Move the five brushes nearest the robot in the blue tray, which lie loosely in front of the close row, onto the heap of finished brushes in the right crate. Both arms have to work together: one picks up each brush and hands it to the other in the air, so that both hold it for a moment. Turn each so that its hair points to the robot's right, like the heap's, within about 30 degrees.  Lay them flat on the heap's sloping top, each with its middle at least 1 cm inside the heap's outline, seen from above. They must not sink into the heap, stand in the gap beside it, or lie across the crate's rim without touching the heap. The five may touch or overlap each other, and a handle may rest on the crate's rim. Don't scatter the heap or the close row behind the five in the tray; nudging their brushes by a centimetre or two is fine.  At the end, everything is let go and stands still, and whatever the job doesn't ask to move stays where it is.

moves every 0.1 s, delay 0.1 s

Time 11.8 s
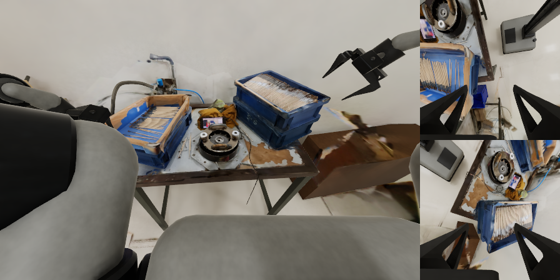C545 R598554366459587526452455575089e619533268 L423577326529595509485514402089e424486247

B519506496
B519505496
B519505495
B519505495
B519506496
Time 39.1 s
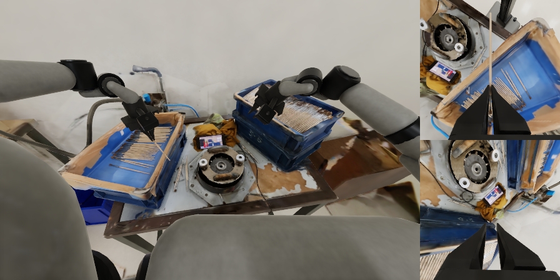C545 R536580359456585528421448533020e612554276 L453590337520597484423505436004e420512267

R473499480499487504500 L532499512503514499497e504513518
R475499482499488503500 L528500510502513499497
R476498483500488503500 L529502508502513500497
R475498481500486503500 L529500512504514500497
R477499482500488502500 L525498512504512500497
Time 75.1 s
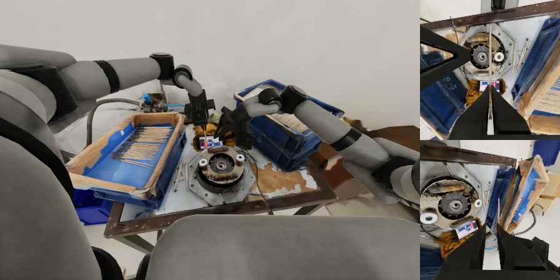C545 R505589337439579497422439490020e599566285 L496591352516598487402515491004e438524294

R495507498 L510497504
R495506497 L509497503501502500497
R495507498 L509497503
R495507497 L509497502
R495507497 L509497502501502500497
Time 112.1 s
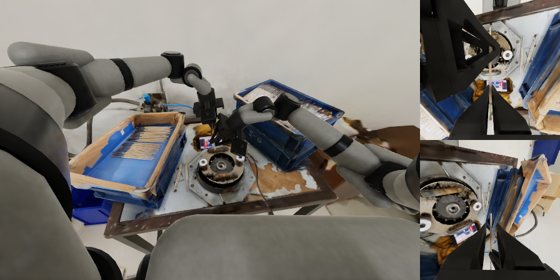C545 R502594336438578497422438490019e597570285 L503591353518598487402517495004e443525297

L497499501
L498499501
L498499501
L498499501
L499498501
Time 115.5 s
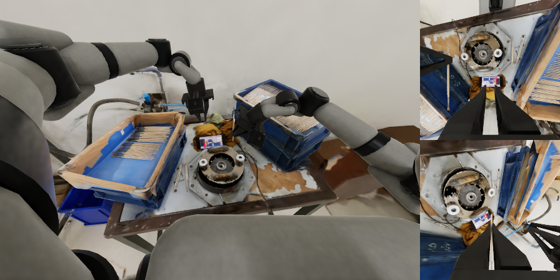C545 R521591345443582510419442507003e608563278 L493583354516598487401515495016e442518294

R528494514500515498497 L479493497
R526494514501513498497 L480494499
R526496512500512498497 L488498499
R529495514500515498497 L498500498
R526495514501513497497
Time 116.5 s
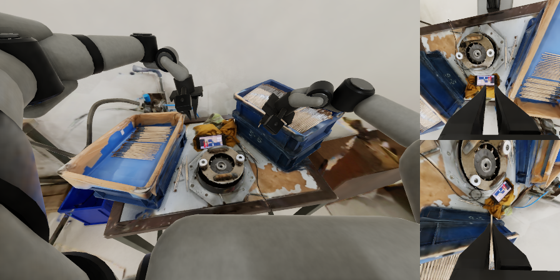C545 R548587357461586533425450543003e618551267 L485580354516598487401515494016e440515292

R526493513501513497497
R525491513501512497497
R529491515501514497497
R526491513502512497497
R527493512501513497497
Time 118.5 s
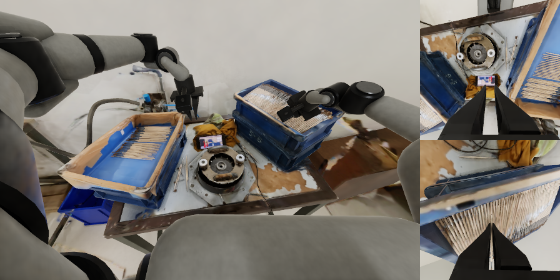C545 R583592373497588547455456578003e620547265 L486580354516598487401516494016e440515292

R502505501
hold
hold
R501500502
R501500502
hold
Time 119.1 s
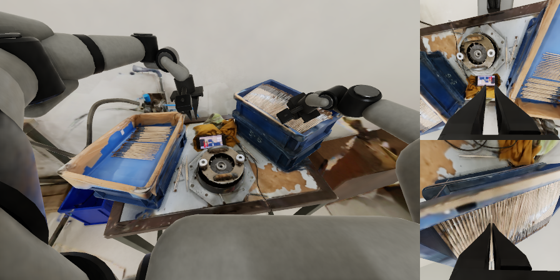C545 R583594373497588548456456578003e620548265 L486580354516598487401516494016e440515292

hold
hold
R500500500500500500518
R500500500500500500518
R500500500500500500514
hold
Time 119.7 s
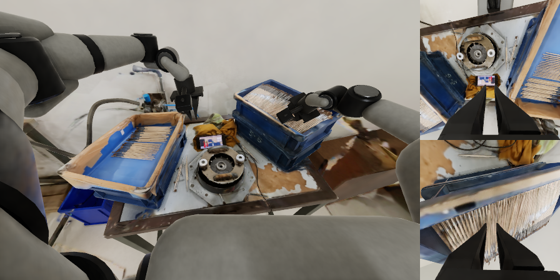C545 R583594374497588548456456578019e620548265 L486580354516598487401516494016e440515292

hold
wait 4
R501492496
R502484493
R503475492497498504500
R506469494494496508500
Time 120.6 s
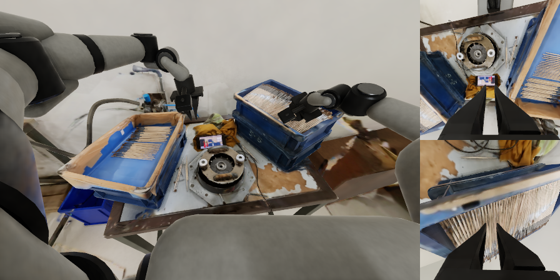C545 R583592371495588546456456579019e621545264 L486580354516598487401516494016e440515292

R509465496492494509500
R510463498491493510500
R510463500491493512500
R508462501491493513500
R507460501492493512500
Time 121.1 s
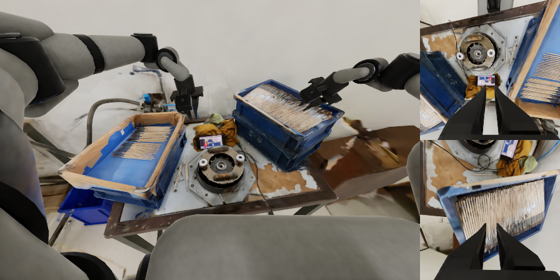C545 R589577369474592530458461582019e620539266 L486580354516598487401516494016e440515292

R507456501493493511500
R503470501497495506500e494489512
R498484502501497502500e498490504
R495495499
R498496500
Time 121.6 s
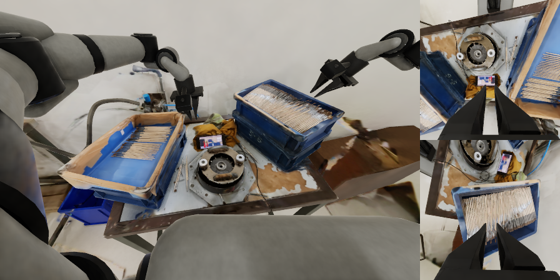C545 R592565370461590520458463583019e618537272 L486580354516598487401516494016e440515292

R498497499
R498498499
R498499499
R499499500
hold
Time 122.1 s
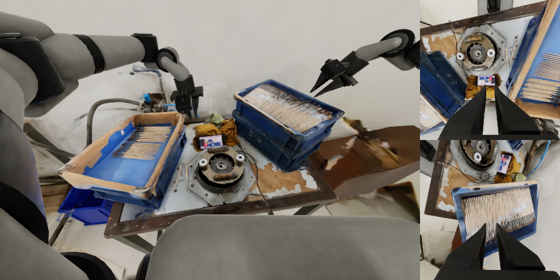C545 R591565370461590520457463582019e618537272 L486580354516598487401516494016e440515292

hold
hold
hold
hold
hold
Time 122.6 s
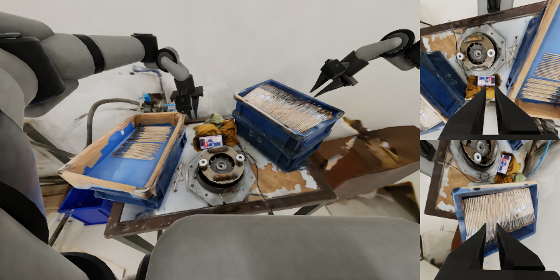C545 R591565370461590520457463582019e618537272 L486580354516598487401516494016e440515292

hold
hold
hold
hold
hold
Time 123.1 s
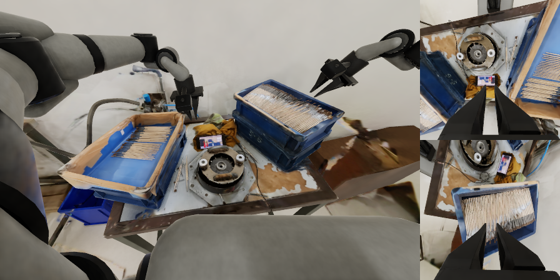C545 R591565370461590520457463582019e618537272 L486580354516598487401516494016e440515292

done
